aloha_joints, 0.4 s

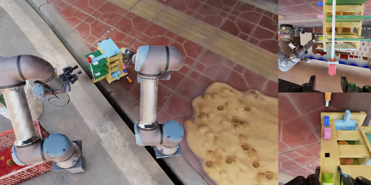R joints 85 -53 118 -199 -67 -21, 684 -122 390, 68 33 -65, -43 90 0, 34. L joints 94 -47 119 -104 -207 152, 569 232 427, 43 -87 25, 90 45 0, 52. Camera -335 -2 1546, 51 -13 -85, -14 -99 6
[1.634, -0.825, 2.078, -1.810, -3.605, 2.647, 0.60, 1.482, -0.932, 2.058, -3.471, -1.173, -0.360, 0.39]

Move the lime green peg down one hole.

[1.634, -0.825, 2.078, -1.810, -3.605, 2.647, 0.60, 1.500, -0.922, 2.007, -3.438, -1.188, -0.347, 0.38]
